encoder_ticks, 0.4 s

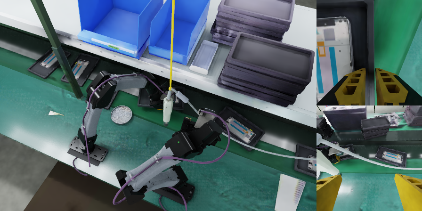R joints -39 39 64 -67 -34 -25, 189 -267 300, 83 4 -55, 3 -100 -2, 93. L joints -30 117 87 -46 14 39, 360 -21 57, 9 -33 -94, -95 -32 3, 14. Camera -320 -292 1152, 51 22 -83, 40 -92 0
1603,2492,2779,1290,1666,1765,93,1710,3375,3039,1520,2206,2496,14

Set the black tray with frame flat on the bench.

1603,2492,2779,1290,1666,1765,93,1710,3376,3039,1535,2206,2496,0
